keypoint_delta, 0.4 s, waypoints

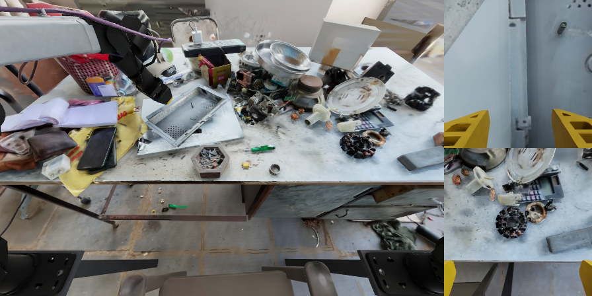R 475 129 257, -1 86 51, 100 0 1, 93. L -211 357 472, 25 92 30, 78 0 -62, 45. Camera 440, 0 82 58, 100 0 0

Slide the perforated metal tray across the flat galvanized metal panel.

R500500500 L511547516496499502503499496
